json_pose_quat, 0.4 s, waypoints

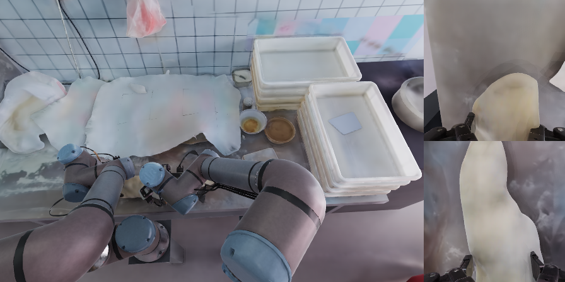R 216 146 69, 24 0 -97, -97 -1 -24, 72. L 220 360 42, -9 -27 -96, 100 -3 -9, 59. Camera -143 -32 1041, 50 -1 -86, -5 -100 -1
{"right": {"position": [0.216, 0.146, 0.069], "rotation": [0.086, -0.706, 0.697, -0.087], "gripper": 0.072}, "left": {"position": [0.220, 0.360, 0.042], "rotation": [0.065, 0.706, 0.693, -0.128], "gripper": 0.059}}

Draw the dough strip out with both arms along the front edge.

{"right": {"position": [0.215, 0.148, 0.060], "rotation": [0.086, -0.706, 0.698, -0.087], "gripper": 0.087}, "left": {"position": [0.222, 0.361, 0.036], "rotation": [0.067, 0.707, 0.693, -0.126], "gripper": 0.087}}
